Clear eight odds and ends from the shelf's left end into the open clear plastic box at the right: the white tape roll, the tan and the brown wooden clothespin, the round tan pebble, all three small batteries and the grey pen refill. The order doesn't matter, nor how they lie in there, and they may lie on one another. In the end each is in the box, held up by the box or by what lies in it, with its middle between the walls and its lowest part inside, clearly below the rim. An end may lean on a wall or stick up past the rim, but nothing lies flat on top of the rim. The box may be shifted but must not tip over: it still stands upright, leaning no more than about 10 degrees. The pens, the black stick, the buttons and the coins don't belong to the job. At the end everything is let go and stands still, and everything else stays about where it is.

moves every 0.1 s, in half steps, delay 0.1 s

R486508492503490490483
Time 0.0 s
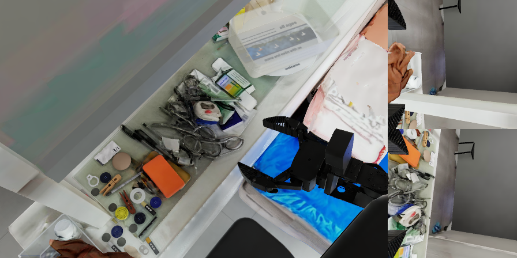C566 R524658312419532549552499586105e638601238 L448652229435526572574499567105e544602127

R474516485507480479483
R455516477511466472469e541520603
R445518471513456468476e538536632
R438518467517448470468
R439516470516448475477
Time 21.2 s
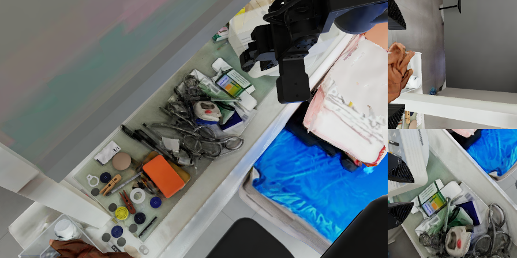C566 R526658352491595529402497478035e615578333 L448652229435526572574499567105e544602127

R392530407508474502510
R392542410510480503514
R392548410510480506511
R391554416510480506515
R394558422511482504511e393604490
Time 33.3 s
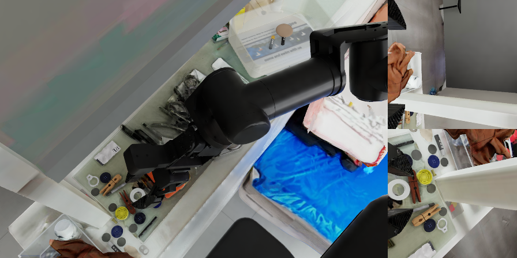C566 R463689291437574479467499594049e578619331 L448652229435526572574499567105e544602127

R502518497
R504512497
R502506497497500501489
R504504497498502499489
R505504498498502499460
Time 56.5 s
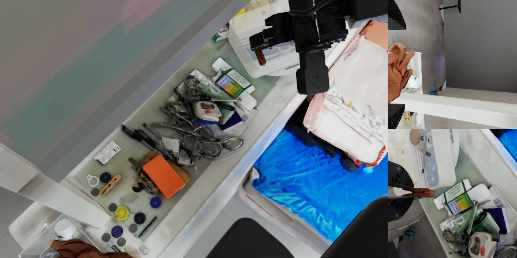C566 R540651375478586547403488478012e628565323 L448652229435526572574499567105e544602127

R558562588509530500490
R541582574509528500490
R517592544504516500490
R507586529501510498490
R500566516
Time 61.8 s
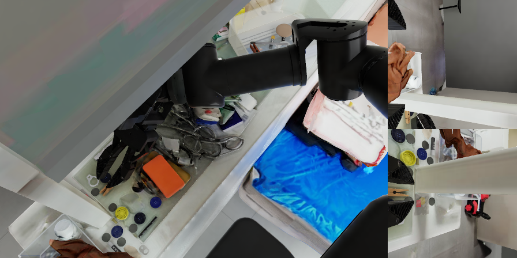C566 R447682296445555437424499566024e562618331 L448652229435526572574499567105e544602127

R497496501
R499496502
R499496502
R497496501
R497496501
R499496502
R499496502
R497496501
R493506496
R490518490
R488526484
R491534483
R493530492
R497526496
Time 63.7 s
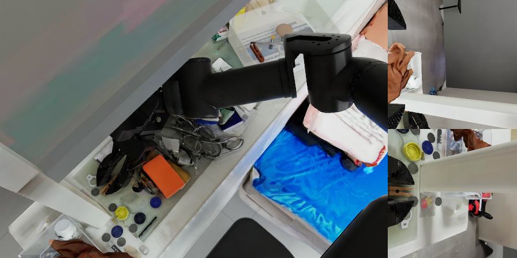C566 R445691294445555437425500566020e559621327 L448652229435526572574499567105e544602127

R499498497500498500481
R499498497500498500488
R498498499500500500488
R498498499500500500488
hold
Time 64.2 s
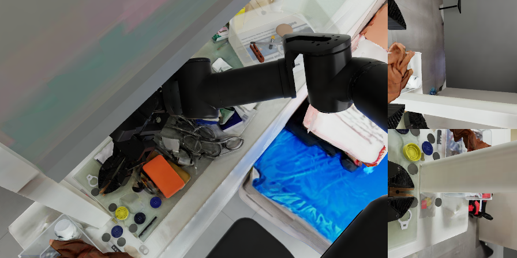C566 R445691294445555437425500566012e560620328 L448652229435526572574499567105e544602127

R500480500
R503462499
R503450502
R503448504502500505490
R525454512503502511490
R550462521504502514490
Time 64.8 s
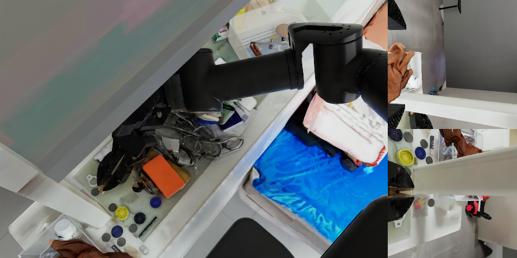C566 R449681295442554438425496566012e570616332 L448652229435526572574499567105e544602127

R586472539506504517490
R604470547511506522490
R616468563511506522490
R616460567510506524490e624458496
R610456578511508525490e611452491
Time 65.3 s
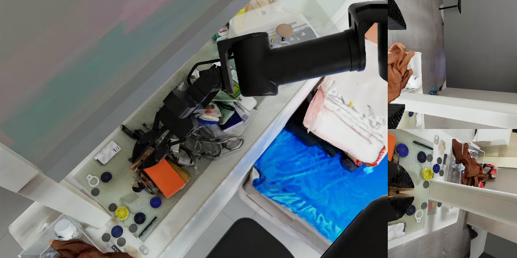C566 R475671311429546446432475569012e595607335 L448652229435526572574499567105e544602127

R609454580511508525490
R607452583511506525490
R607454587512508523490
R605456591512510516490
R603458590509510508490
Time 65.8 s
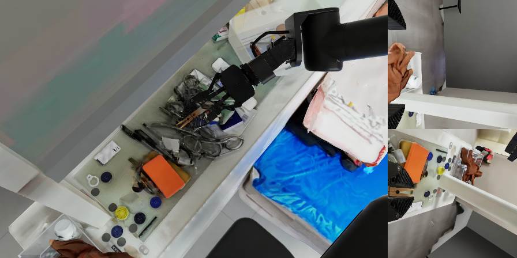C566 R499660329418535454442456569013e612593333 L448652229435526572574499567105e544602127

R600460595505514491490
R602462596502516476490
R602466596501516473490
R598470594500516475490
R597484600500518475490
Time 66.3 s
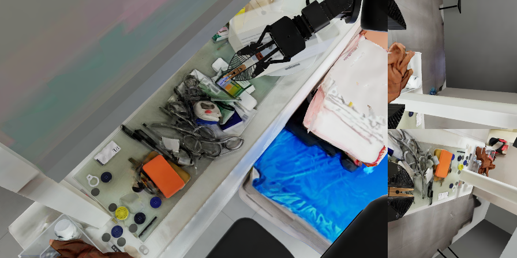C566 R524650353420549466446464576013e620575331 L448652229435526572574499567105e544602127

R595490608501520473490e500450496
R577516603502520476490e493482505
R560538598503518479490
R532570582499520481490
R510586577500520484490
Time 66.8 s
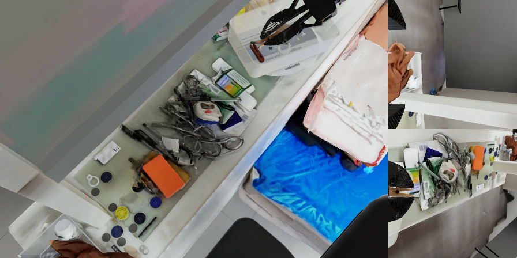C566 R542657379427565480454474585013e620573331 L448652229435526572574499567105e544602127

R492584551500514491490
R482570540502510497490
R482550529
R482536520
R489516512502500501514
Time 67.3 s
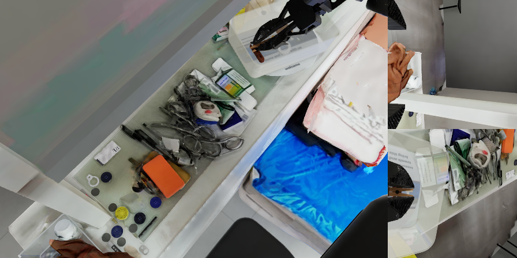C566 R540676387430570485458477588013e616588333 L448652229435526572574499567105e544602127

R493502505501500503513
R496496503500500500511
R497498501500500500505
R497498498
hold
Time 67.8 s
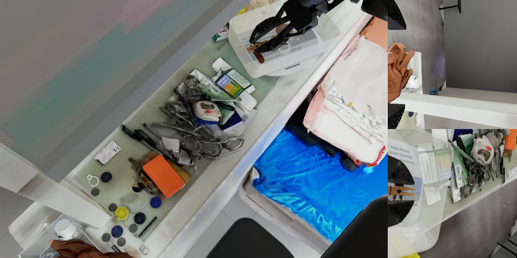C566 R539676388430570486459476588024e615589333 L448652229435526572574499567105e544602127

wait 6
R502482497
R507468492
R512440479500496500500
R512424463498490499500
R497416443498482499500
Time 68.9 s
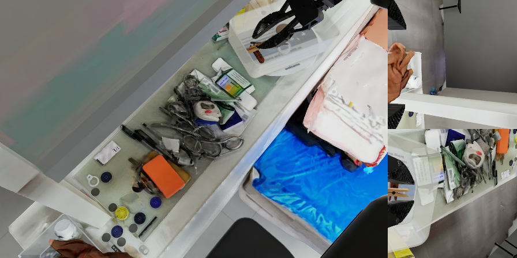C566 R541664384430569484456476587024e618580332 L448652229435526572574499567105e544602127

R484420427498476499500
R460444409499474502500
R440464402498474503500
R421488391497472505500
R414500392498470508500
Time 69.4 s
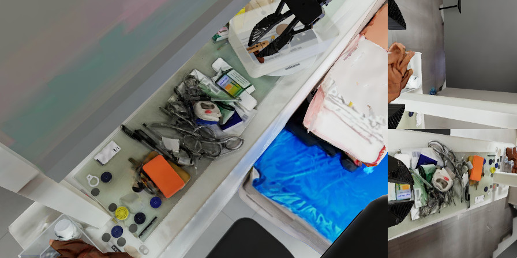C566 R530653362435569468438476575024e620570331 L448652229435526572574499567105e544602127

R409512389497470510500
R409518392497472510500
R409520392496472511496
R411522393495472513500
R417524398510472515495
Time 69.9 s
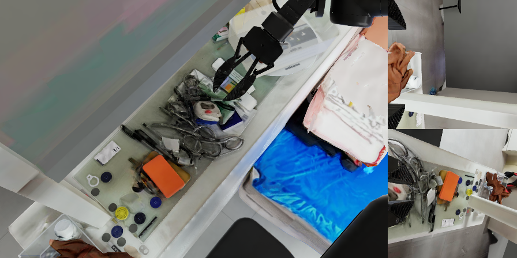C566 R509659334441563450423473557022e616584333 L448652229435526572574499567105e544602127

R422524406525474516500e478574494
R425522410539472517500e481566494
R427524409543472517500
R428522407546468517500
R428522407547468515500
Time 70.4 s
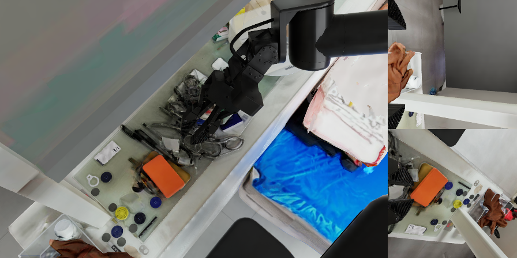C566 R491668313444572459417448521019e608602332 L448652229435526572574499567105e544602127

R428522404545466514500
R430522401546466512500
R431524402545464509500
R433524398543462508500
R433524403543462506500e396574465
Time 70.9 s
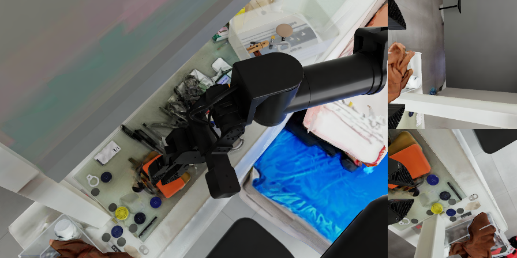C566 R475676291447582478424443470019e590620327 L448652229435526572574499567105e544602127

R435526399545462502500e387566457
R437526403543464501500
R443526406539462499500
R455520424524476498500
R463514443510490499500
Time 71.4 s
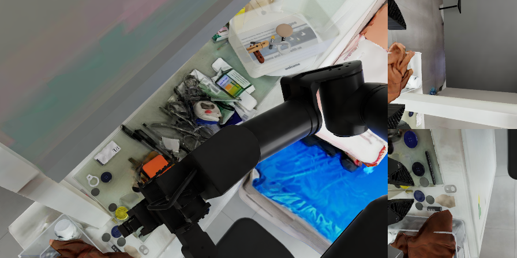C566 R461682268452587492439460432019e567632319 L448652229435526572574499567105e544602127

R481510473
R493504492
R496500503
R496500503
R498500503
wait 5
R490508497
R483518493
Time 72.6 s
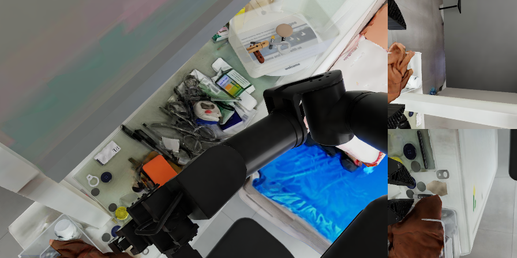C566 R457685265452588493439461431019e560633315 L448652229435526572574499567105e544602127

R482528487
R483532486
R488530489
R491524491
R497518494
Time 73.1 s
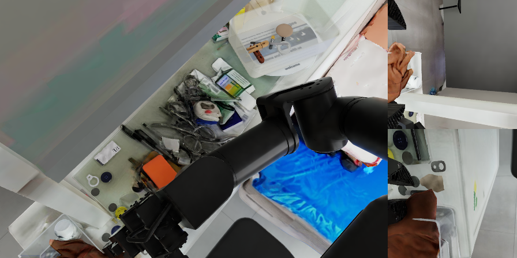C566 R454691263452587493440461430019e557634313 L448652229435526572574499567105e544602127

R499512493
R500508496500500500493
R500506496500500500493
R502506497498500499482
R503504495498500499486
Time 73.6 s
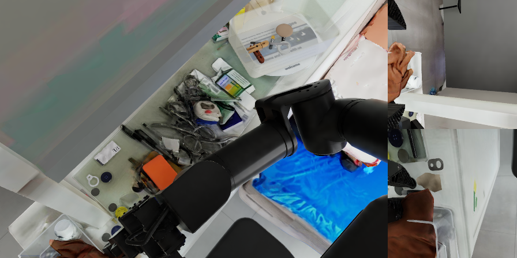C566 R453692262452587493440461431009e557635312 L448652229435526572574499567105e544602127

R504504497498500499492
R504504497500500500493
R504502497500500500493
R504502497
R504504497
R504504497
R504504497
R504502497
R504502497
R503502499
R503504499
R503504499
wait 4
R506486506
R511468513
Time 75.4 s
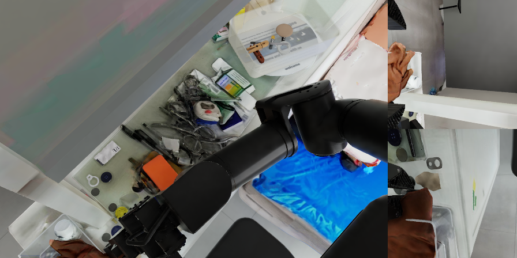C566 R455691262453588493439461431008e558634313 L448652229435526572574499567105e544602127

R512452520
R507442525502500501493
R521448544504502500493
R532452562507502499493
R556460589511502497493
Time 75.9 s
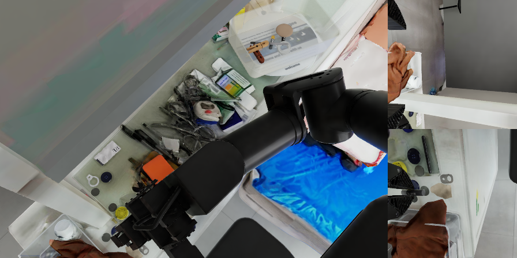C566 R461682271455589495438465430008e564630319 L448652229435526572574499567105e544602127

R566458603513502498493
R576458614515504497493e587456549
R579456613515504497493e591450542
R582456611513504498493
R583458613514504496493
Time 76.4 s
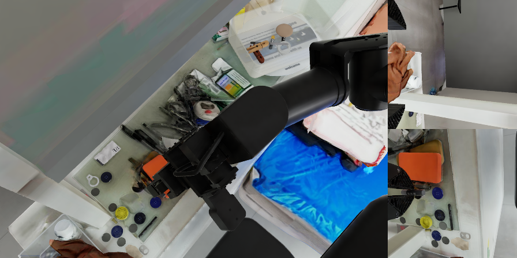C566 R484673301459591508434477429008e586615331 L448652229435526572574499567105e544602127

R584458611514504496493
R584456611515504497493
R586458612514516496493
R585460610509526496493e589404497
R585464610505534498493
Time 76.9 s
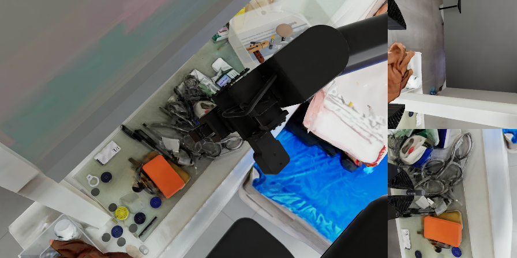C566 R506664328465591521424486437008e608590335 L448652229435526572574499567105e544602127

R588466613504540500493
R592470614506544501493
R591472611508544502493
R592478609508542502493
R594482610508542502493
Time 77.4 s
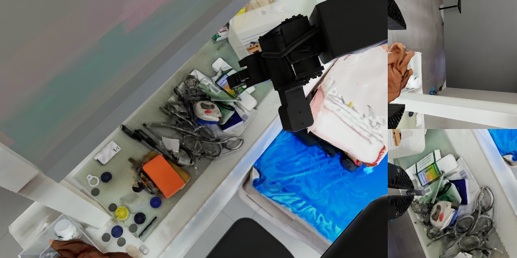C566 R529658356475590536406486470008e621564329 L448652229435526572574499567105e544602127

R595488613509542505493e509414468
R591490615510542506493e503432474
R591506615510542506493
R583516618511542509493
R564540611510540510493
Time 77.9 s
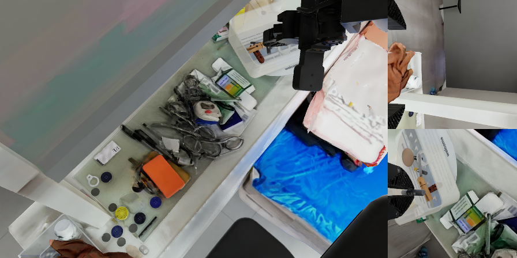C566 R550658383484585551402481502008e623555325 L448652229435526572574499567105e544602127

R538558604510536510493
R508570576507524508493
R491568557503514506493
R480554535501506503493
R481538526
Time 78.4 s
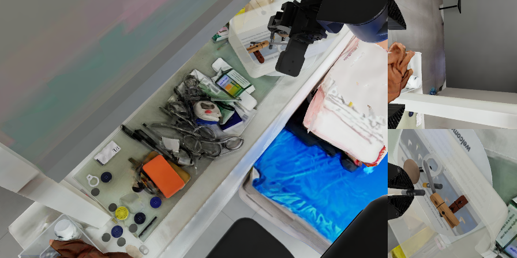C566 R553674402491581558405475519008e621570330 L448652229435526572574499567105e544602127

R484518512501500503514
R493506505501500503514
R495498502501500503512
R495498502499500502505
R496498500
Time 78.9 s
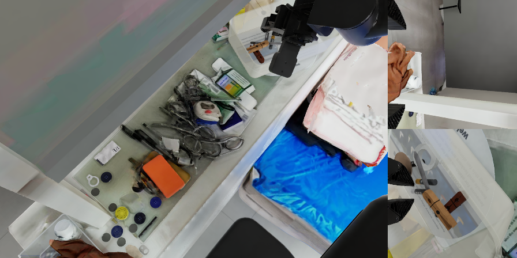C566 R552676403490581558405475519020e620574331 L448652229435526572574499567105e544602127

R495496502
R495496502
R493496501
R493496501
R493496501
R493496501
R492496502
R495496502
R496498500
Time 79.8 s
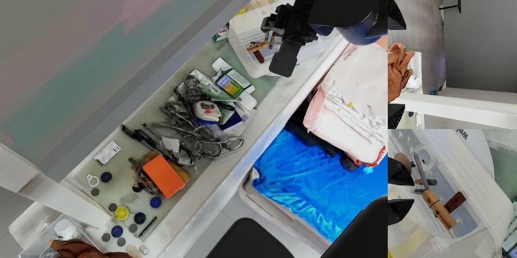C566 R552676403490581557405475519020e620573331 L448652229435526572574499567105e544602127

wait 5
R508486491
R518472480
R540448461
R555434444
R560424435
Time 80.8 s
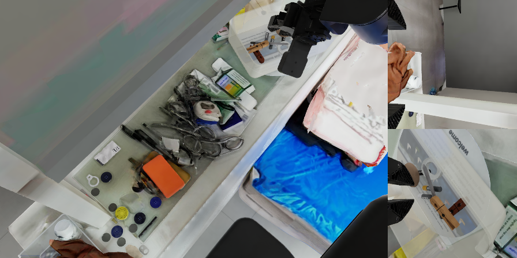C566 R558666396489581557406474519020e622561327 L448652229435526572574499567105e544602127

R557426431
R540438440501500498540
R530452450501500498540
R514476471500500500540e498460476
R508492491500500500540e493482492
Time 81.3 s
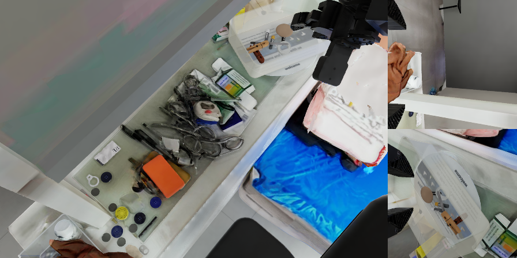C566 R567653383490581558405474519058e625541316 L448652229435526572574499567105e544602127

R503500499500500500540
R503500499500500500536
R501500498500500500523
R501500498500500500511
hold
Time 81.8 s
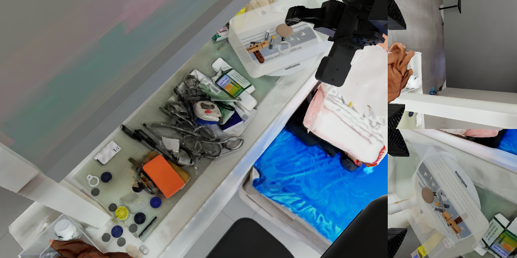C566 R567652383489581558405474519105e625539315 L448652229435526572574499567105e544602127

hold
hold
hold
hold
hold
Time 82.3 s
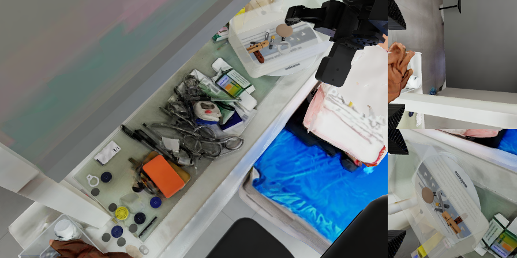C566 R567652383489581558405474519106e625539315 L448652229435526572574499567105e544602127

hold
hold
hold
hold
hold
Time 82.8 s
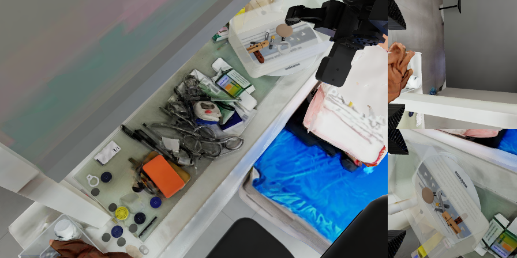C566 R567652383489581558405474519106e625539315 L448652229435526572574499567105e544602127

hold
hold
hold
hold
hold
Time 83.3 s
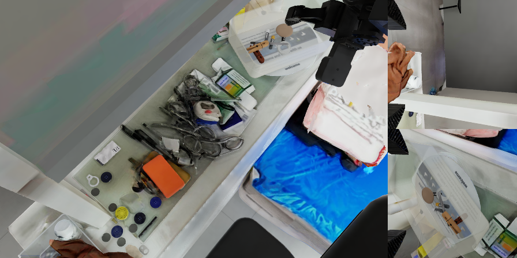C566 R567652383489581558405474519106e625539315 L448652229435526572574499567105e544602127

done
